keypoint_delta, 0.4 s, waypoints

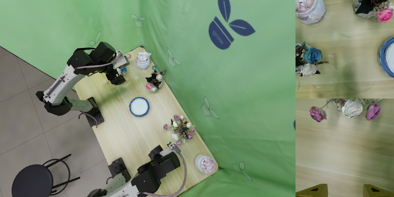R 75 771 -79, 29 91 31, 63 6 -77, 29. L -150 731 333, 41 88 23, 45 2 -89, 94. Camera 1035, 0 97 24, 100 0 0

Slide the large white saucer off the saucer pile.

R492587630432500501443511529
